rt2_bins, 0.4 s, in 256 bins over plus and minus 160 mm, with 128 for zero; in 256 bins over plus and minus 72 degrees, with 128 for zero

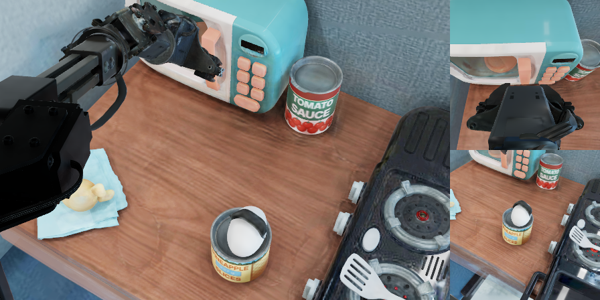R 396 160 114, 65 3 -76, 5 -100 0, 41. Camera 18 -142 590, 49 33 -80, 56 -83 0

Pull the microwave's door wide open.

0 139 128 115 128 128 128 53
